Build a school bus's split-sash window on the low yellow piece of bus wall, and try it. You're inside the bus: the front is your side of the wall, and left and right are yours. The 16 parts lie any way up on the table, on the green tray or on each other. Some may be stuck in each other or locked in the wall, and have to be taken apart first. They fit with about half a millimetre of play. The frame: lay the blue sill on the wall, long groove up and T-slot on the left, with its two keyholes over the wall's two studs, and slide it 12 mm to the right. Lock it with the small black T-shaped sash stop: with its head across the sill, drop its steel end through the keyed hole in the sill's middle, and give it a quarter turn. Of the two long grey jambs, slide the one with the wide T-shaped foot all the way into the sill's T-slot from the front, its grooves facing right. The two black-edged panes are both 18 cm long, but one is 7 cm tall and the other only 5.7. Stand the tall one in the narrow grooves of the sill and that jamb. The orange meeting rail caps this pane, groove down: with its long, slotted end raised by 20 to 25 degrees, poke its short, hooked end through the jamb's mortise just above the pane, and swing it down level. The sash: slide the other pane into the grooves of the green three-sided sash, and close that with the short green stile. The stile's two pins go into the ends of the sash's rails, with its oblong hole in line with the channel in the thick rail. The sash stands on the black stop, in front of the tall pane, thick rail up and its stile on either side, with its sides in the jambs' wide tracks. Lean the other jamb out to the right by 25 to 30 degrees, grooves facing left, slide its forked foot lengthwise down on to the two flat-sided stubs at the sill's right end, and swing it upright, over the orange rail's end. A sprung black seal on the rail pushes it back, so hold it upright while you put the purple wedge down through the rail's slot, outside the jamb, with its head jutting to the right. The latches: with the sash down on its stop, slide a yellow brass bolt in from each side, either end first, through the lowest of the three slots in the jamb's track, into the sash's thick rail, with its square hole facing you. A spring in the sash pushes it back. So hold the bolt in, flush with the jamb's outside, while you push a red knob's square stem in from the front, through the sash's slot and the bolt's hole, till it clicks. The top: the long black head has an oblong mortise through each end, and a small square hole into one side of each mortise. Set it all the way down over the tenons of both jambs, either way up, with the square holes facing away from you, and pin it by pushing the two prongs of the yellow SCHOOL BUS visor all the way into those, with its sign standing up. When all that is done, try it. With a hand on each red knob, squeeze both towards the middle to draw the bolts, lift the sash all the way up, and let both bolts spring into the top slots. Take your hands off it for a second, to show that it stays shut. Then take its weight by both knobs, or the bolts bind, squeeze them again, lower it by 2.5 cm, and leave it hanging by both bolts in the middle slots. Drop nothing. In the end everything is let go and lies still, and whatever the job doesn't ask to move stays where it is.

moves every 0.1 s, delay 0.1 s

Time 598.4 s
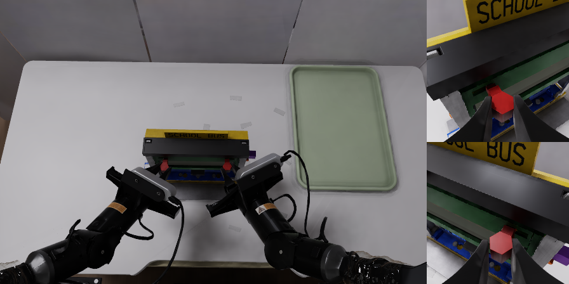C568 R512687309459547578588498548017 L478687310545547576586501448017

R496490499503499502490 L503489503504501499490
R497492499 L503490503503501499490
R497492500 L503490503503501499490
R497492500 L503490503503501499490
R497492500 L503490502503501499490
R497492500 L503490502503501499490
R497492500 L503491502503501499490
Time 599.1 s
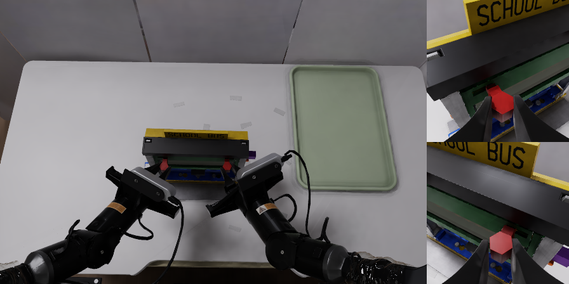C568 R512686309458546578588499548017 L478686310545546576586501448017

R497494500 L503491502
R497494500 L503492503
R497494500 L503492502
R497495500 L503492502
R497495500 L503492502
R497494500 L503492502
R497494500 L503492502
R497495500 L503492502
R497495500 L503492502
R497494500 L503492502
R497495500 L503492502
R497495500 L503493502
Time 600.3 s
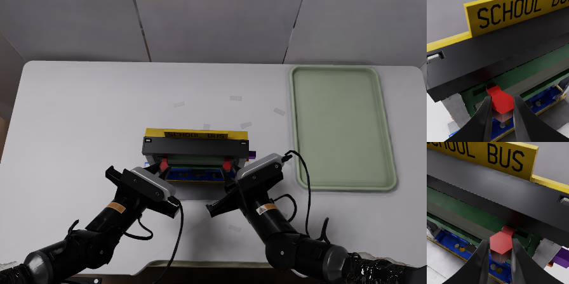C568 R512685309458545579588499548017 L478685310546545577586501448017

R497496499 L502495502
R497497499 L502496501
R497497499 L502496501
R497497499 L502497501
